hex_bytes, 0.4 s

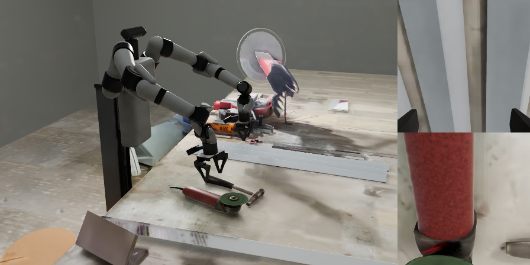R 55 699 1434, 10 99 -8, 63 0 78, 89. L 241 733 1946, 10 99 -1, 42 -3 91, 58. Camera 824, 0 34 94, 100 0 0

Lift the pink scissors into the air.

A629EA6C97F77F38042D29A4CDF80D78865E8DD6D0
